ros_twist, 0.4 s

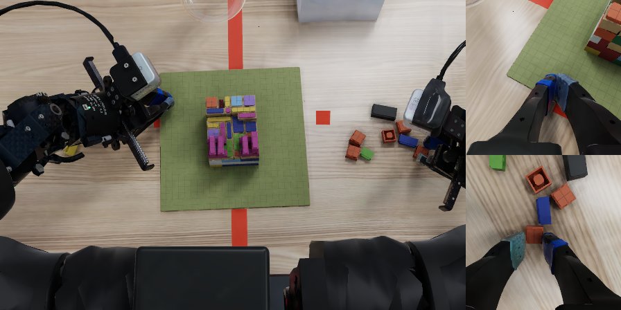R 234 -246 15, 17 35 -92, 89 -45 -1, 14. L 314 87 19, 38 -70 -61, -88 -47 0, 0. Camera -15 -2 849, 29 1 -96, -3 -100 -1

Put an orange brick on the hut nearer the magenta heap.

right_twist: {linear: {x: -0.001, y: 0.000, z: 0.026}, angular: {x: -0.02, y: 0.00, z: 0.00}}
right_gripper: {position: 0.006}
left_twist: {linear: {x: 0.000, y: 0.000, z: 0.000}, angular: {x: 0.00, y: 0.00, z: 0.00}}
left_gripper: {position: 0.000}
